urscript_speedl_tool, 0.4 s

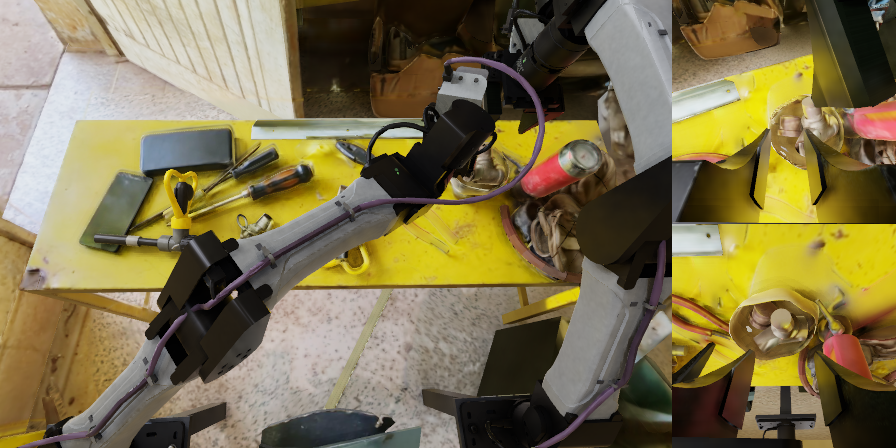R 297 479 384, 1 97 22, 100 -1 1, 62. L 222 498 358, 50 36 78, 86 -27 -43, 34. Camera 613, 2 92 38, 100 -3 0

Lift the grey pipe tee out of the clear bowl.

speedl(in_tool([-0.001, -0.016, 0.078, 0.07, -0.01, 0.01]), a=5) # right
rq_move(119) # right
speedl(in_tool([-0.049, -0.023, 0.028, 0.06, -0.07, 0.04]), a=5) # left
rq_move(155) # left
